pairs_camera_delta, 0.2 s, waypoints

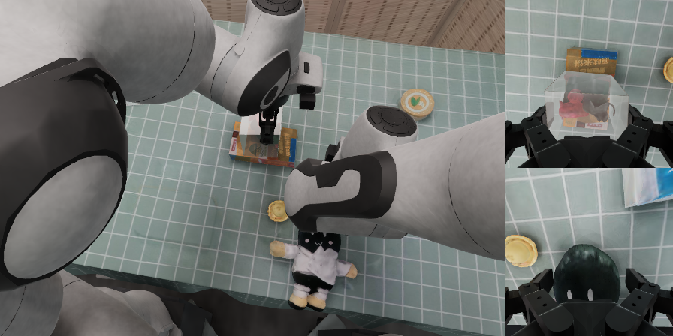R 149 115 800, -12 55 83, 97 25 -3, 85. L 31 -95 818, 0 39 92, -5 92 -39, 78. Camera 827, 0 -39 -92

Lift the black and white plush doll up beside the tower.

R: position x=-5 y=+10 z=+15 rotation rx=+0.0 ry=+0.4 rz=+0.2 | L: position x=-1 y=+0 z=-1 rotation rx=+0.0 ry=+0.0 rz=+0.3 grip=-40
